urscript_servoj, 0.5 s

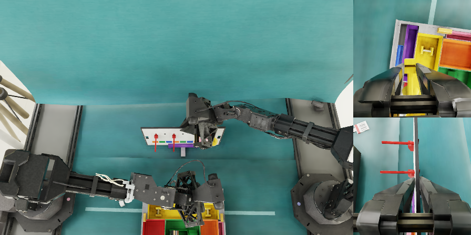R joints -32 7 17 45 31 -66, 207 -2 191, 3 73 -69, 100 0 5, 5. L joints -4 19 4 14 41 -21, -1 -57 122, 13 -45 -89, -98 -17 -6, 15. Camera -147 -4 1031, 42 3 -91, 2 -100 -2
servoj([-0.5551, 0.1180, 0.2955, 0.7913, 0.5471, -1.1490]) # right
rq_move(234) # right
servoj([-0.0615, 0.3369, 0.0665, 0.2409, 0.7231, -0.3578]) # left
rq_move(191) # left

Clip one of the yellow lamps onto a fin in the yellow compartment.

servoj([-0.5590, 0.1228, 0.2959, 0.7734, 0.5610, -1.1252]) # right
rq_move(255) # right
servoj([-0.0773, 0.4226, 0.0217, 0.1281, 0.6329, -0.1696]) # left
rq_move(255) # left
